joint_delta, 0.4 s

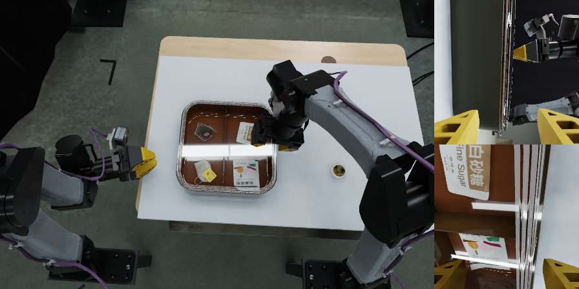R joints 26 114 89 -66 -15 27, 313 -113 79, -13 22 -97, -5 -98 -21, 56. L joints 9 105 15 59 80 -61, 258 186 79, 31 -95 -9, 6 -8 100, 42. Camera 40 9 800, 35 2 -94, 5 -100 0

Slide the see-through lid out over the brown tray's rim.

R490518509484502502501 L493498493525472482501
